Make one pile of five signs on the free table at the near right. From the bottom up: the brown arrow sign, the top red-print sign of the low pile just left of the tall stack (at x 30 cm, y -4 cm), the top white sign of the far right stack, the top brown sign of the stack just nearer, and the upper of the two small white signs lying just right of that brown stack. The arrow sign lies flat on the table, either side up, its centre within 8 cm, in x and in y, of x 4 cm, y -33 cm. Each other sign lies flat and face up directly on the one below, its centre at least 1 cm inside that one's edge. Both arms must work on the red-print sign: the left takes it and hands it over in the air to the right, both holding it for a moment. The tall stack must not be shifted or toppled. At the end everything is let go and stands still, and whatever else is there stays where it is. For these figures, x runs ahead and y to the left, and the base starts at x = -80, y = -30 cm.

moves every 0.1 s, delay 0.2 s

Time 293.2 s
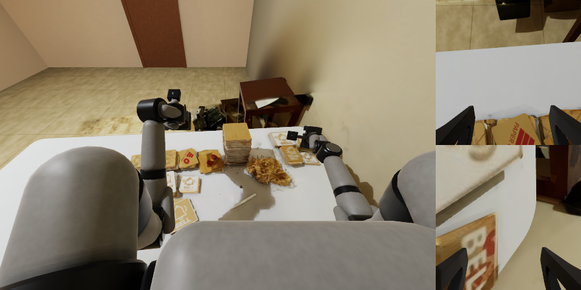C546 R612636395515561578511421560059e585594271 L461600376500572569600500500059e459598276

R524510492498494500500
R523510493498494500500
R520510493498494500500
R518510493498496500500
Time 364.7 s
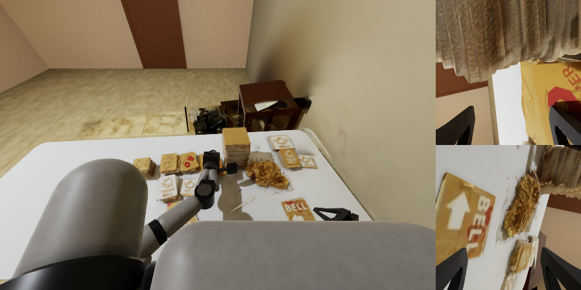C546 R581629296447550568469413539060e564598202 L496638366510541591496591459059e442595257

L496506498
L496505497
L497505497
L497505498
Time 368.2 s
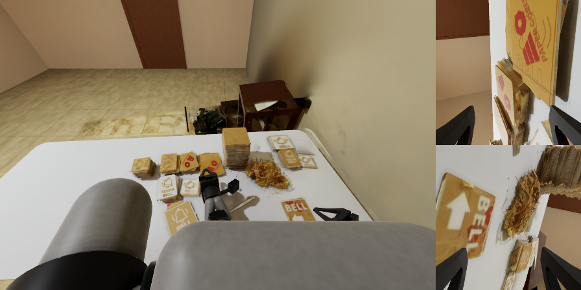C546 R581629296447550568469413539060e564598202 L488636339475533591507594468059e448601239

L503495500
L502497500
L501497500
L501497501
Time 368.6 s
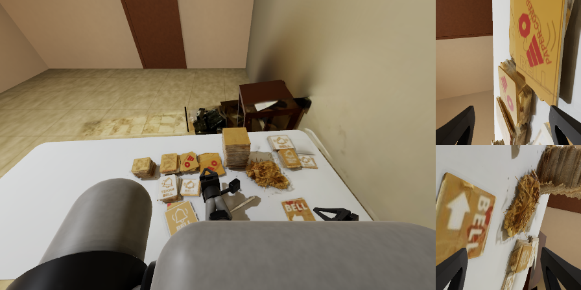C546 R581629296447550568469413539060e564598202 L489635339476531592508595470059e448601239

hold
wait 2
L499506500
L499513501
L499520500
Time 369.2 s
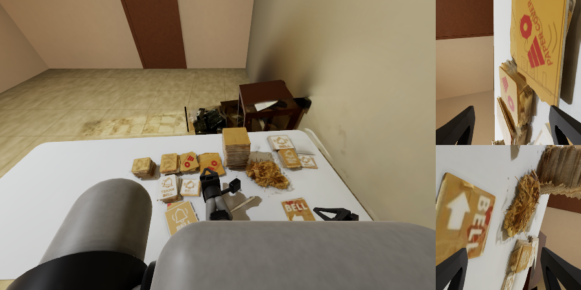C546 R581629296447550568469413539060e564598202 L490634339476530592508595471059e449601239

L498522499
L499514499
L498507502
L497502505
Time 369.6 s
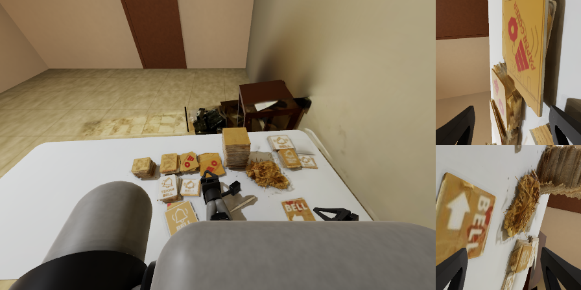C546 R581629296447550568469413539060e564598202 L490640339476530592508595471059e452602237

L495502509e505502498
L495503510e506502498
L496503508
L499505504
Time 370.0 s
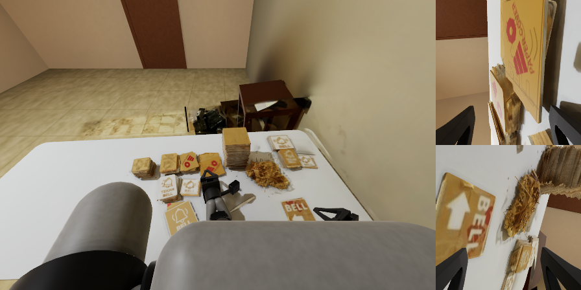C546 R581629296447550568469413539060e564598202 L489639342475529592508596472059e453603237

L496503506
L495502508
L496503508
L497502507
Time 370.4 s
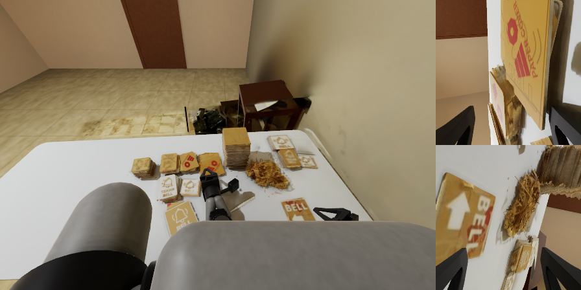C546 R581629296447550568469413539060e564598202 L489640343476530592508595471059e454603237

L497502504
L498502502
L498502502
L498502502
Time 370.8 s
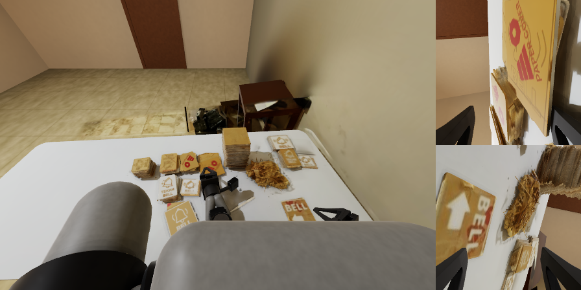C546 R581629296447550568469413539060e564598202 L488640344476530592508595471059e454604238

L497502502
L498502502
L499501501
hold
hold
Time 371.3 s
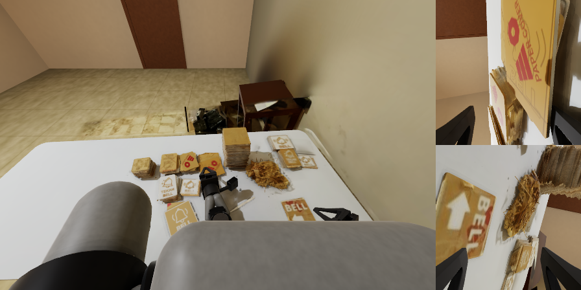C546 R581629296447550568469413539060e564598202 L488641344476530592508595471059e454604238

hold
L499500501500500501460
L499499502500500501460
L499497502501500500460
L500495501501500500475
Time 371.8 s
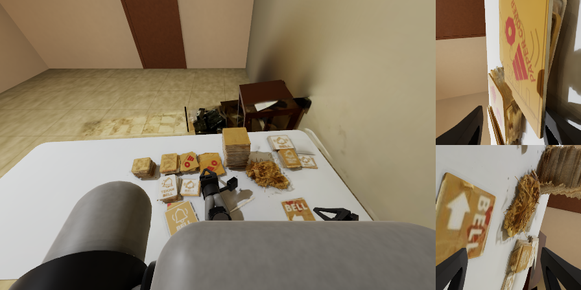C546 R581629296447550568469413539060e564598202 L488641344476531592508595470025e454604239

L500493500501500500493
L500493500
L499495500
L500497498
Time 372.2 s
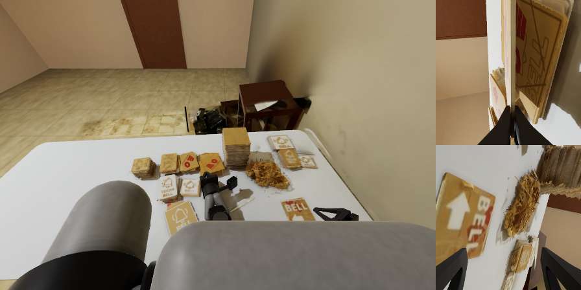C546 R581629296447550568469413539060e564598202 L488640345476531592508595471002e454603239

L501498497
L501498497
L501499498
L501499498
L501499498
L501499498
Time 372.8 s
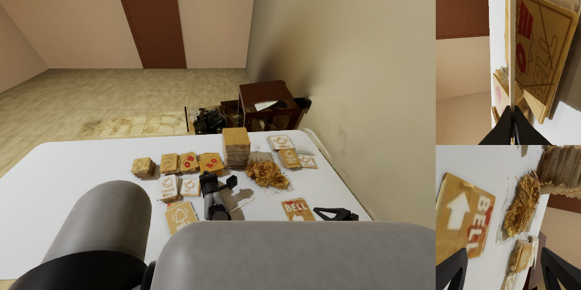C546 R581629296447550568469413539060e564598202 L487639345475530592508595471002e453603239

hold
hold
hold
R500500500500500500478 L500498492
R500500500500500500478 L499496485
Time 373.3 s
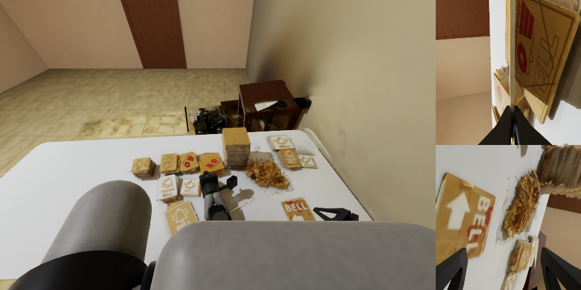C546 R581629296447550568469413539060e564598202 L488639345475530592508595471002e452603238

R501500500500500500489 L497491475503503501498
L496489467506506502498
L497493475505505502498
L495497482504510501498
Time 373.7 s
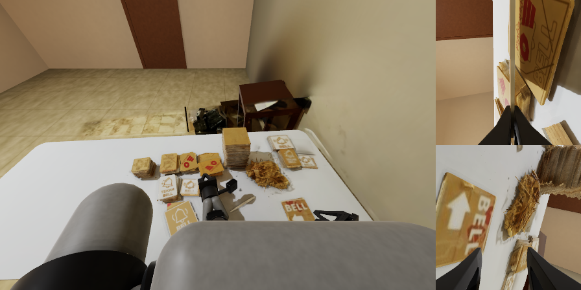C546 R581629295447550568469413539037e564598202 L486635337478526594506597475002e448601234

L493492486507516500498e471481478
L486490485508518501498e465474479
L490497479505518501498
L498496482504519500498
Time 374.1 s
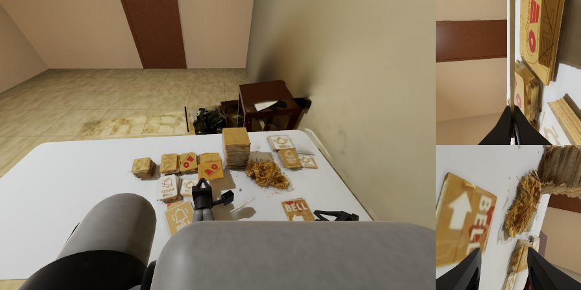C546 R581630295447550568469413539037e564598202 L484633331496518598501598482002e437594227

L500493488504520501498
L510490492503520500498e478479503
L517491494501520500498e484484505
R495496504500499502500 L521492494500519499498
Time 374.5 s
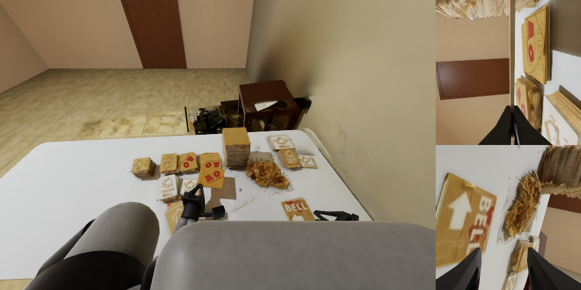C546 R581630295447550568469413539037e564598202 L485631325524514596496599486002e426584227

R490493507501498504500 L520492496501519500499
R481489514501496508500 L525489499499518499498
R476487517500494511500e522494498 L530485503498516497499
R480488514500495509500 L526486502498511497498e501502503
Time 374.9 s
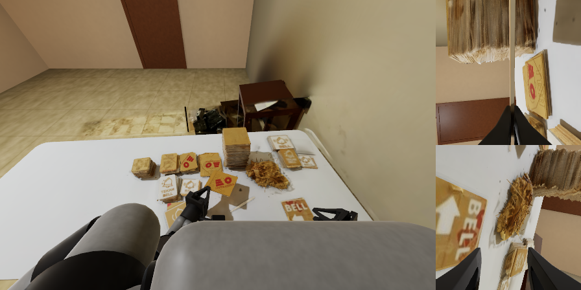C546 R578627297443546568473411537037e566597202 L494630322546515588494599486002e421580229

R483490513500496507500 L527487503497508496499e506508499
R480488515500496508500 L531485505496508495499
R477486517501494510500 L536483504495509494499
R485490512500496506500 L524484506498505496498
